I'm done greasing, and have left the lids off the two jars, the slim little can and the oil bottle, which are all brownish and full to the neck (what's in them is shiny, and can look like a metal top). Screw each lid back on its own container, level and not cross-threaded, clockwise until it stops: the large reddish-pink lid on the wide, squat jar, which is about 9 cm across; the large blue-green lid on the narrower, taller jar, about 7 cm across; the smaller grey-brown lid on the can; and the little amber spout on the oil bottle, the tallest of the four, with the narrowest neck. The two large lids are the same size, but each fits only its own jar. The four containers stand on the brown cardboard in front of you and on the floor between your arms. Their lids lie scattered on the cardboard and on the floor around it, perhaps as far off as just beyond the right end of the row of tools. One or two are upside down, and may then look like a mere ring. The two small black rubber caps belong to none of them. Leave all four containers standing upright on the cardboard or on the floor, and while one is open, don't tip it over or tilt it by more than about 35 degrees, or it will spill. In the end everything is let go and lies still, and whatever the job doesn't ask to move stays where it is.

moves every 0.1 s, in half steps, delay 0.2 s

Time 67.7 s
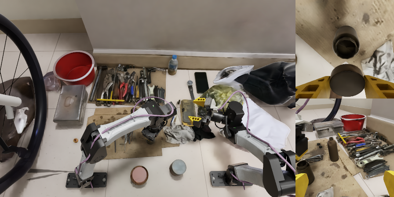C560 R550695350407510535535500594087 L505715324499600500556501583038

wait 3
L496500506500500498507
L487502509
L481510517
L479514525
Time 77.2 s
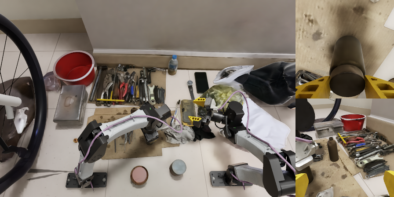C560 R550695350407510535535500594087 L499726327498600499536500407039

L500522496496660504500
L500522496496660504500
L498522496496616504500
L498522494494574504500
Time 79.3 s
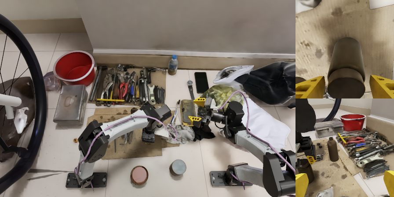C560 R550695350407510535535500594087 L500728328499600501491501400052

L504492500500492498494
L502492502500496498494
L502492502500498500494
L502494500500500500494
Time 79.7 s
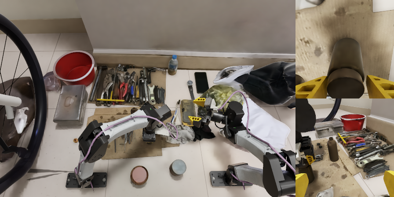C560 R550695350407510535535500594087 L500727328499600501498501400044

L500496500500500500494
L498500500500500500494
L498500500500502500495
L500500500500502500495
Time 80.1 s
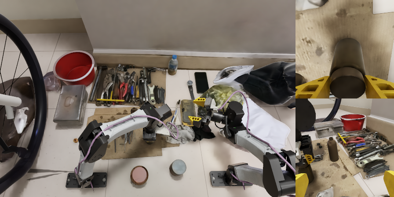C560 R550695350407510535535500594087 L500726328500600501499501400039

L498508498498500502507
L494514496498500504500
L492518496498506506500
L492520496496512506500
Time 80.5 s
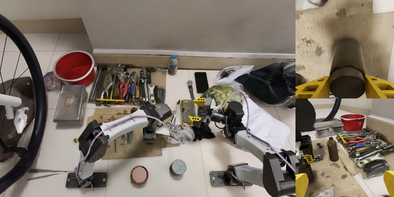C560 R550695350407510535535500594087 L500727328499600501499501400039

L490520495496554506500
L492518494496594506500
L492520494496626506500
L492520494496642504500
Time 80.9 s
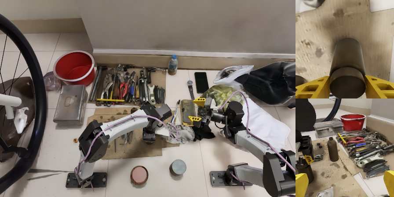C560 R550695350407510535535500594087 L500727328499600500488500401039

L492520494496608504500
L492520494496570504500
L496508496498538502500
L500498498500520498500
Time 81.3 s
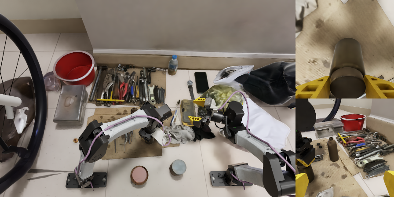C560 R550695350407510535535500594087 L500727328499600500441500419039

L500498498500512498515
L500498498500508498515
L500498498500506498510
hold
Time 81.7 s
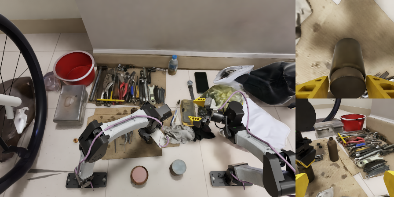C560 R550695350407510535535500594087 L500727328499600500431500428044

hold
hold
hold
hold
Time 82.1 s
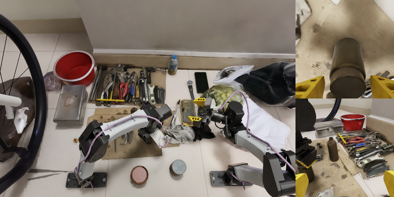C560 R550695350407510535535500594087 L500727328499600500430499429053

hold
L500496500
L500494500
L500494500
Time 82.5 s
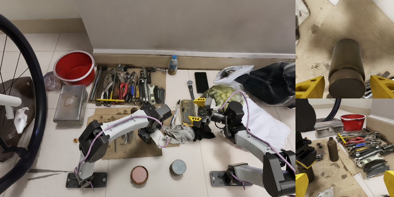C560 R550695350407510535535500594087 L500727328499600500429499430053

L502494500
L500496500
L500498500
hold
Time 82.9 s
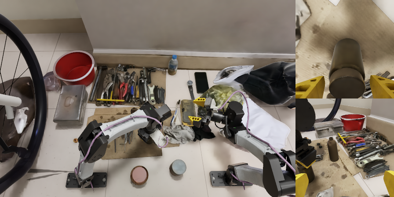C560 R550695350407510535535500594087 L500727328500600500429500430053

hold
L500490500
L500480500
L500462500
L500446502
L488446501500490500500
L472456497500482502500
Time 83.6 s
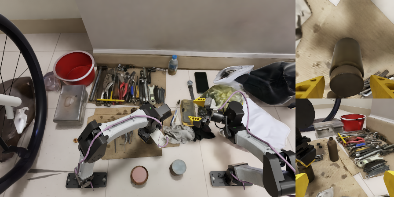C560 R550695350407510535535500594087 L501724328500600500429500430053

L436474493498456504500
L410486495496434504500
L386502498496406504500
L388508504498390502500
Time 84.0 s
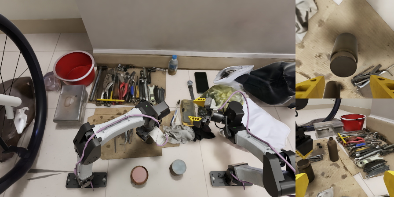C560 R550695350407510535535500594087 L499718327502600502433503426053

L398512505500378500500
L405514507502372500500
L411514509502366500500
L413516509502364500500
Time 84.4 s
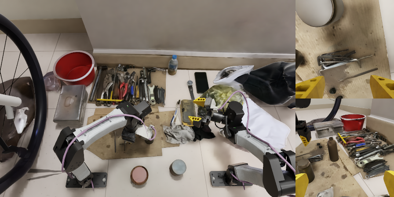C560 R550695350407510535535500594087 L477718325499600500482499402053

L415516509502360500500
L417516508502358500500
L419516508502356500500
L419516508502354500500
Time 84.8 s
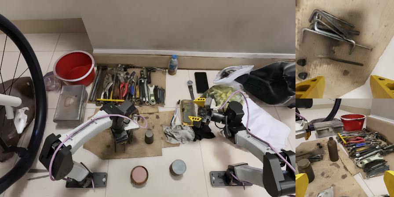C560 R550695350407510535535500594087 L463720325499600500539500408053

L417518508502352500500
L417518508502350500500
L415518507500348502500
L415518507500346502500
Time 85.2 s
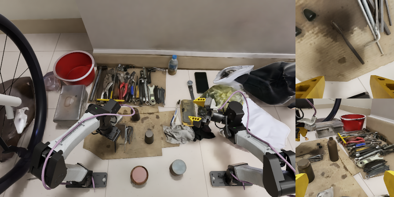C560 R550695350407510535535500594087 L448723324499600500593500464053

L414518505500344502500
L412520503500342502500
L408520503500340502500
L406520505498340504500
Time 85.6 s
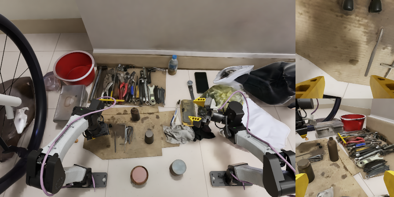C560 R550695350407510535535500594087 L434725324500600499592500539053

L400522503498338504500
L398524503498338504500
L394526500496342504500
L394528500496350502500
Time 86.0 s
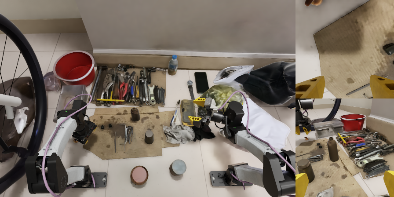C560 R550695350407510535535500594087 L422727324501600500544499590053

L404528499494372502500
L414526499494390502500
L434520500494420502500
L448514503496440504500
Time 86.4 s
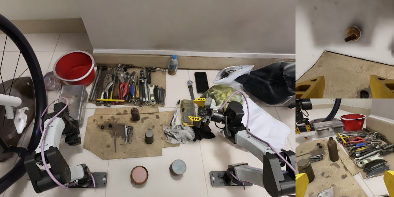C560 R550695350407510535535500594087 L404730324502600501463500593053

L466506506498464504500
L478502507498480504500
L484502505496488504500
L486502503496492504500
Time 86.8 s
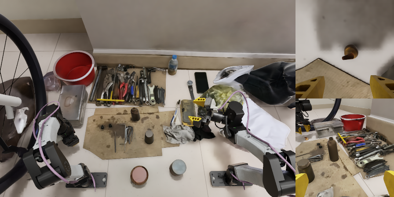C560 R550695350407510535535500594087 L399732324502600500439501579053

L486502501494492504500
L486502501494494504500
L486502499494496504500
L490502495496496502500
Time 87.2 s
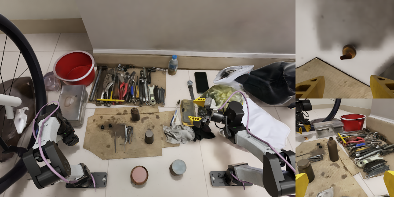C560 R550695350407510535535500594087 L398732325502600501437500577053

L494502494
L498500496
hold
hold
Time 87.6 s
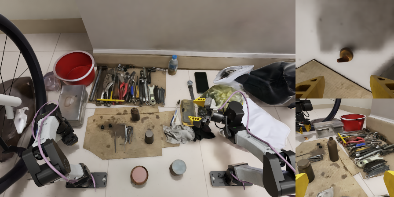C560 R550695350407510535535500594087 L396732325501600500435501576053

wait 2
L500518498
L500536500
L498554500
L500566498
L498560502
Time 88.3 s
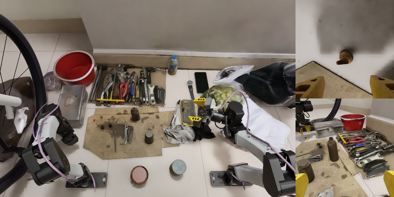C560 R550695350407510535535500594087 L396735324501600498435502576053

L496550506
L495538510506502504500
L496532506506502502500
L498528504
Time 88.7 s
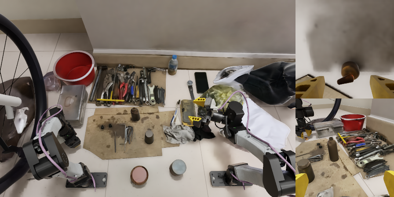C560 R550695350407510535535500594087 L397743324502600497435504576053

L500524500
L502518500
L502514498
L502512496
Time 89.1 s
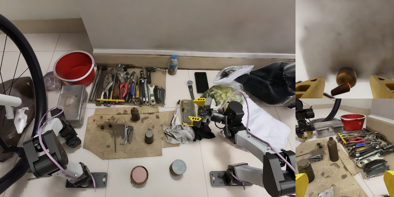C560 R550695350407510535535500594087 L396746325501600498434502575053

L504512494
L504512494
L504510494
L502508496
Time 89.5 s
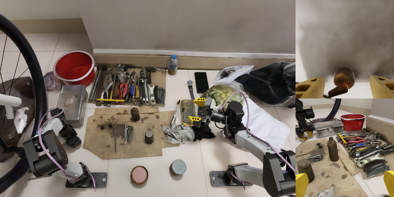C560 R550695350407510535535500594087 L396746325500600499434501575053

L502504498
hold
hold
hold
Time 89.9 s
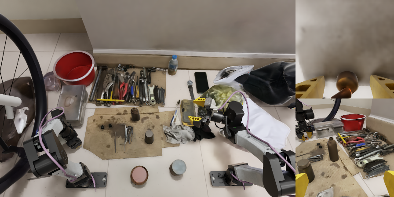C560 R550695350407510535535500594087 L396747324500600499435501576053

hold
L502500500500500500460
L502500500500500500460
L502500500500498500464
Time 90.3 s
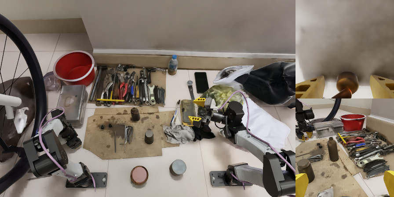C560 R550695350407510535535500594087 L396747324500600499435501576045

L502500500500498500475
L500500500500498500475
L500500500500500500475
R482504505500494500500 L500482500
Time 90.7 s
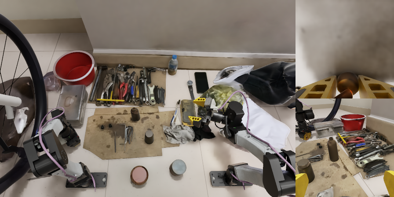C560 R550695350407510535535500594087 L396747324500600499435501576025

R465508510500488500500 L502466500
R425518524502478500500 L506438502
R388516534508468502500 L508410508502504500490
R362518543512464503500 L545390524502520502490
R353520546514464505500 L584386531498538500490
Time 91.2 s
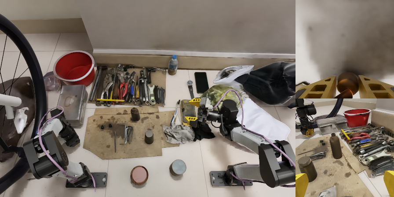C560 R546700351406513530531505595087 L396745324501600498435502576025

R351526546516468507500 L626394537494554498490
R350534542516470507500 L638402535492558498490
R358552534514472507500 L644412536492556500490
R364564527512476507500 L646422538492552500490
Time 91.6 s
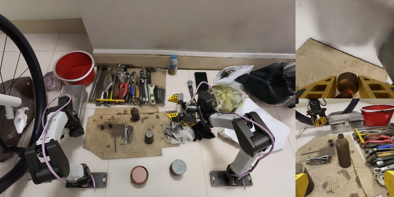C560 R520710359401514508509506599087 L410727333499600502456498590025

R395568514510480507500 L644434542492546500490
R420568504510484507500 L644438544492542502490
R448548499510490507500 L644440546494536502490
R462530498510492507500 L644440548494532502490
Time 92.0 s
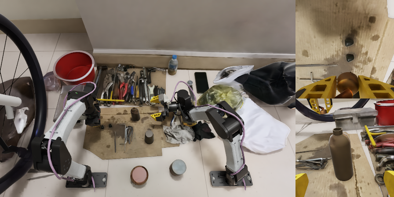C560 R501721363401513496496504600087 L432716342500600503485497599025

R474506499510494507500 L626448539494524502490
R482494499510496507500 L608456532492520504490
R488490499508498506500 L573468514492512504490
R488492497508498504500 L550476505492508504490
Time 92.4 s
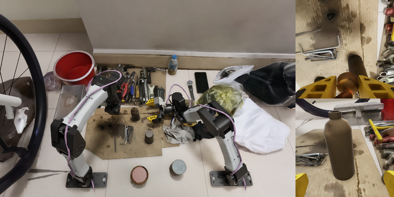C560 R495730363401513492493504600087 L460706354502600504509496600025

R490496497506498504500 L519486491490502505490
R490496497506498502500 L505492490492500504490
R490498497 L499496488494498504490
R494500498 L499498490
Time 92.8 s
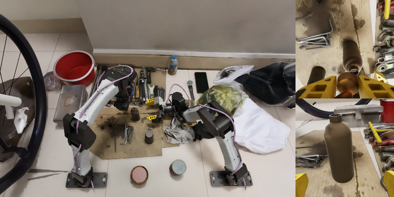C560 R495729363401512492492502600087 L470703357501600503515497599025

L500498494
L498498496
L500496498
hold
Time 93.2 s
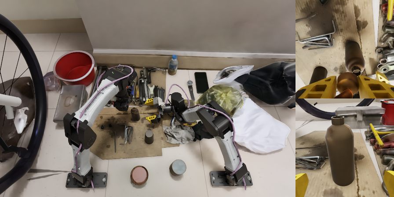C560 R494729363401511491491500600087 L469703356500600501514499599025

hold
hold
hold
hold
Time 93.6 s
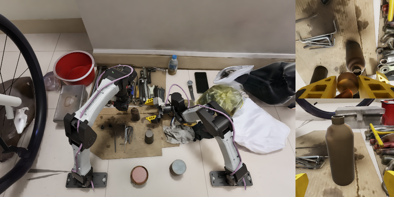C560 R494729363401511491491500600087 L469702356500600500513500599025

hold
R484506495 L512504507500502500505
R466512490498504500500 L521508511502504500500
R449518487 L539516520504508498500
R437522485498506502500 L551520525504510496500
R444518491498504502500 L547516529506508496500
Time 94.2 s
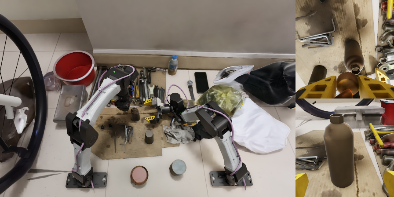C560 R491730362401511492492499600087 L471703357500600500515500599025

R456512500498502502500 L539512528506506496500
R470506504 L521504519506502496500
R478502507498500502500 L511500513
R484504501 L504498508
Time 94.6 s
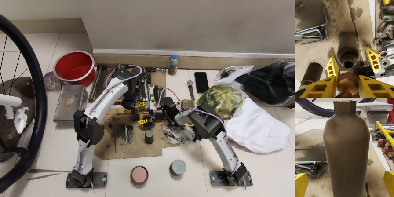C560 R482734360401511492492499600087 L478706359500600500519500598025

R484508497 L504498508
R490508495494498498495 L504498508
R494504496494498498495 L504498508
R496502498494498498490 L504498506
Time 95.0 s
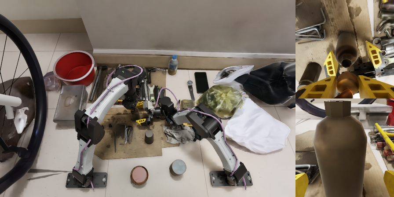C560 R479734361401510492492498600087 L478706360501600501519499598025

R498504498494500498490 L502498504
R498504498494500498490
R500506496494500498490
R500506498494500498490
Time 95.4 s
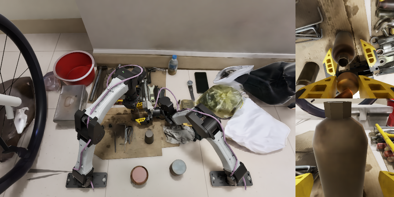C560 R479734361401510492492497600074 L479706361502600502519497598025

R500504498496498498490
R500504498498498498490
R500502498498498500490
R498500498500500500490
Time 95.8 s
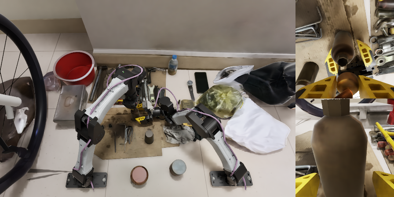C560 R479735361401510492492499600061 L479706361502600503519497598025

R498498498500498500490
R500498498502500500490
R500498500502500500490
R500498500502500502495
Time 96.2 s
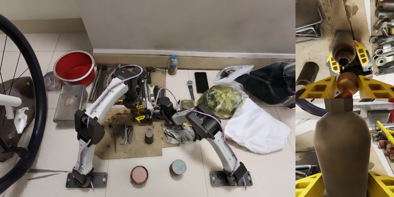C560 R479735360401511491491501600047 L479706361502600503519497598025

R500498500502500502495
R500498500502500502495
R500498500502500502505
hold
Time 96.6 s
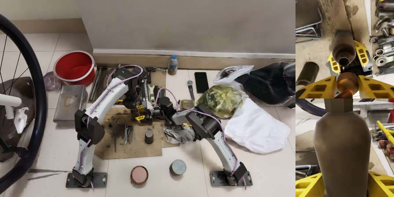C560 R479735360401511491491501600047 L479706361502600502519497598025

hold
L498504496498500500507
L498510494498502502500
L500526494496502504500
L502538498496502504500
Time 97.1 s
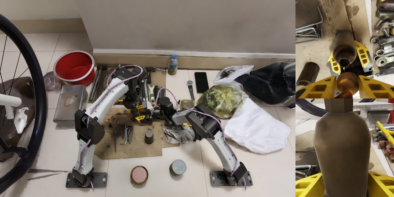C560 R479735360401511491491500600047 L479707361501600502519498598025

L504540502
L506540504
L508532508
L509524511506502496500
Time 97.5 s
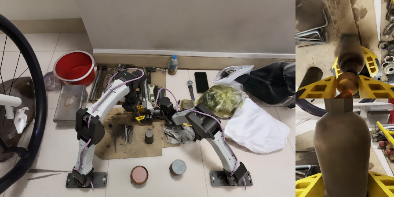C560 R479735360401510492491500600047 L478713359498600497519503598025

L506520506
L502522500
L500514500
L500506500
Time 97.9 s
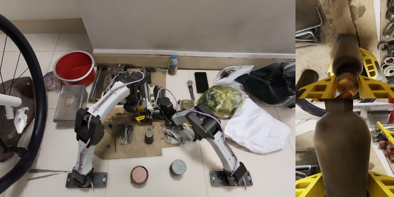C560 R479735360401510491491500600047 L478717360500600499519501598025

L500506500
L500506500
L500506500
L500506500
L500506500
L500506500
L500504500
L500506500
L500504500
L500504500
L500504500
L500510498498500502500
L498514498496500502500
L498518498496506504500
L498520496494512504500
L498518498496554504500
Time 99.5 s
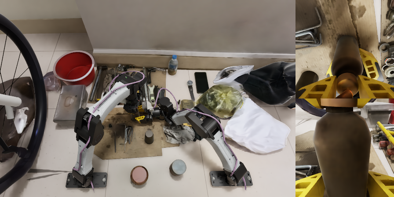C560 R479735360401510491491500600047 L478717360500600500520500598025

L498518498496594504500
L498518498496582504500
L498516498496556504500
L498516498494528504500
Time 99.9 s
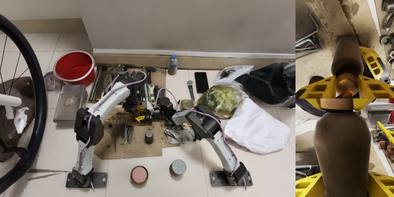C560 R479735360401510491491500600047 L478718360500600500543500590025

L498514498494514504500
L498514498494508504500
L498514498494504504500
L498512498494502504500
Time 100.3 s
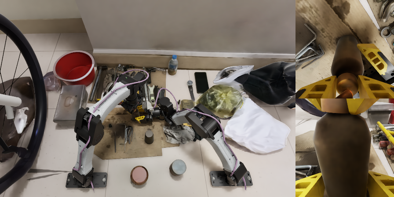C560 R479735360401510491491500600047 L478718360500600500558500582025

L498512496
L498512498
L498512498
L498512498
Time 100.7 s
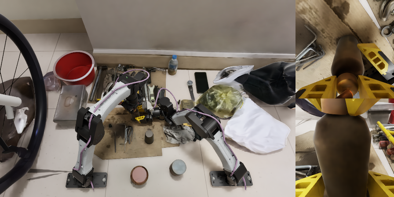C560 R479735360401510491491501600047 L478718360499600499560501580025

L498512496
L498510496
L498512496
L498510498
L498514496
L498516496
L498518496496504502500
L496520494496508502500
L496520494496508502500
L496520494496506502500
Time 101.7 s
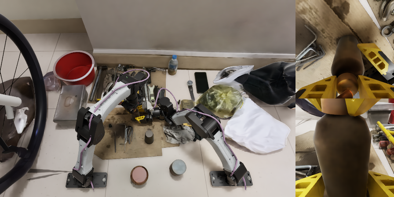C560 R479735360401510491491501600047 L478718360499600499560501580025

L498520494496504502500
L498520494496502502500
L496520494
L496520494
